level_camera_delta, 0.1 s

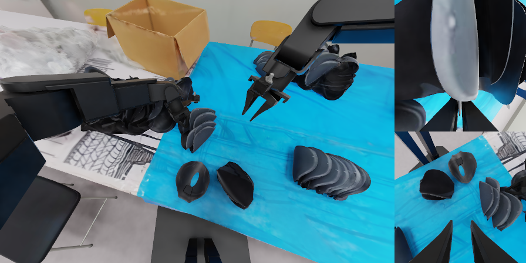R 150 306 230, -40 85 -34, -68 -2 73, 26. L -50 497 316, 33 88 -34, 42 -46 -78, 4. Base. Camera 569, 0 87 50, 100 0 0

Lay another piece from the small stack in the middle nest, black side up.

R500500500500500500501 L499501499500500500496 B500500500
